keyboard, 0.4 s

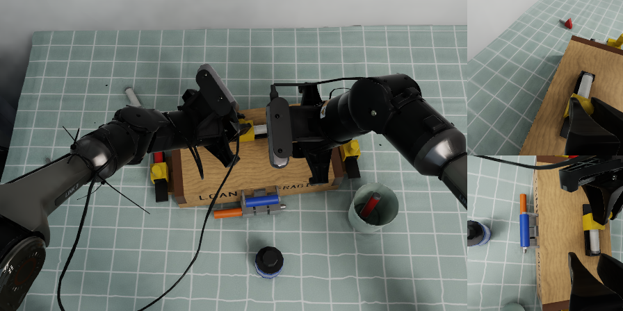R 61 687 300, -45 88 16, -11 -23 97, 22. L -10 733 358, 67 64 38, 49 0 -87, 15. Camera 849, -3 93 38, 100 3 0

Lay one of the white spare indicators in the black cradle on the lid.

L> d2 f1 x15
